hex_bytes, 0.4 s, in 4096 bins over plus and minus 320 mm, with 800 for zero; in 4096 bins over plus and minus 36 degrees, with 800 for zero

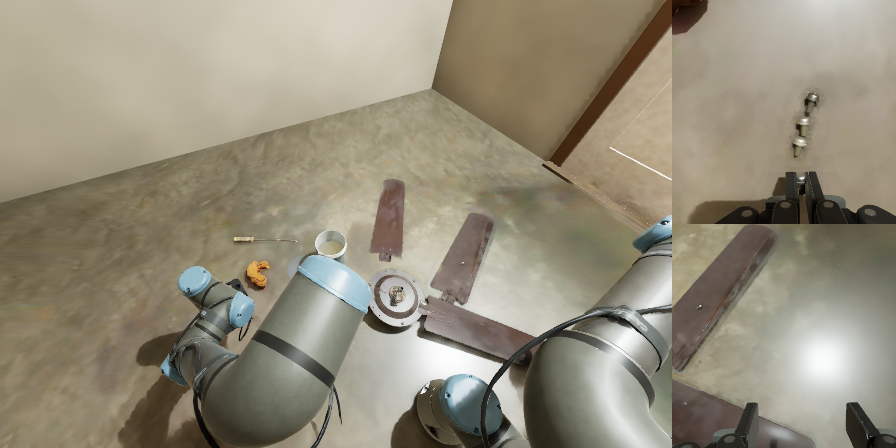R 709 591 292, 2 90 43, 100 0 -4, 64. L -374 908 311, 0 100 0, 61 0 -80, 9. Camera 944, -2 78 63, 100 2 0

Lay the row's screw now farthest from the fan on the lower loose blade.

8008008008008008004658E27B278D802800812FFF
